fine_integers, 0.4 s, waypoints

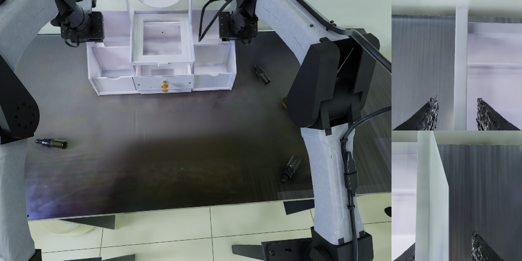R 601 -178 86, 50 -2 -86, -1 -100 2, 35. L 605 226 87, 49 1 -87, 0 -100 -1, 35. Camera 54 -1 567, 44 -8 -90, -8 -100 5
60140,-17756,8561,30149,-79,8117,3504,60510,22579,8655,-30322,10,-7994,3506

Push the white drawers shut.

59363,-17362,11453,30092,1,8543,3560,59875,22529,11632,-30209,-1,-8525,3622
